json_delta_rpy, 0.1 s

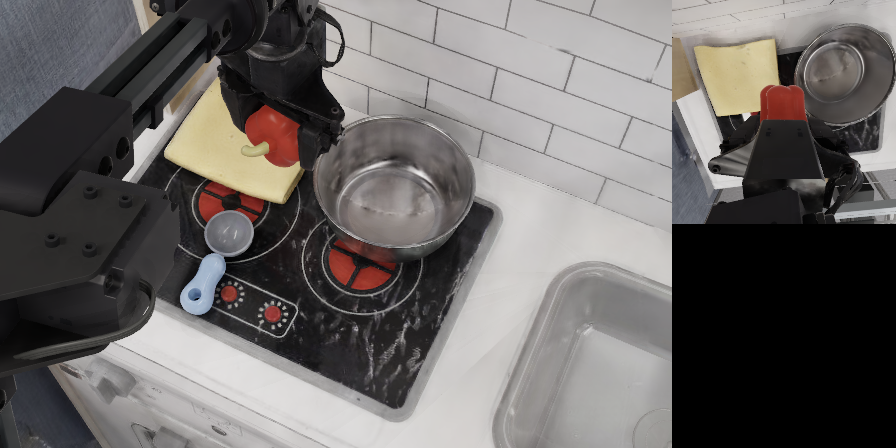R 353 78 99, 1 1 -100, -13 -99 -1, 50. Camera 28 -139 616, 46 24 -86, 47 -88 0

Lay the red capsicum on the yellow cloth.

{"arm": {"position": {"x": 6.1, "y": 9.7, "z": -2.9}, "grip": 0.65}}
